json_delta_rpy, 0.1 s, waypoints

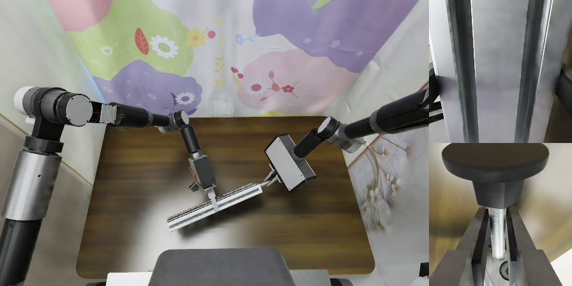R 357 -178 138, -13 31 -94, -92 -38 0, 9. L 283 7 133, -80 -32 -50, 46 20 -87, 60. Camera 85 6 904, 48 -1 -88, -1 -100 0

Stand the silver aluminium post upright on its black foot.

{"right": {"position": {"x": -4.2, "y": 6.3, "z": -0.5}, "rotation": {"roll": 0.6, "pitch": 0.2, "yaw": -0.2}, "grip": 0.01}, "left": {"position": {"x": 0.1, "y": 0.0, "z": -0.1}, "rotation": {"roll": -0.2, "pitch": -0.5, "yaw": -0.1}, "grip": 0.22}}
